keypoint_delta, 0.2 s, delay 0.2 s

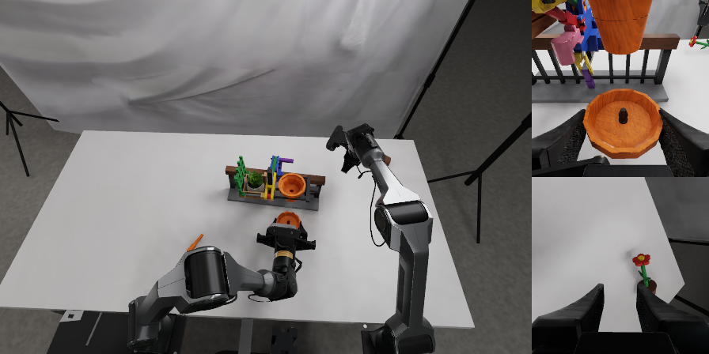R 305 774 632, 26 86 43, 53 -50 68, 34. L 66 814 393, 13 37 92, 99 -1 -14, 69. Camera 910, 0 82 57, 100 0 0

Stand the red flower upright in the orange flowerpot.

R531581542573471514548458506 L500500500487501502513500498
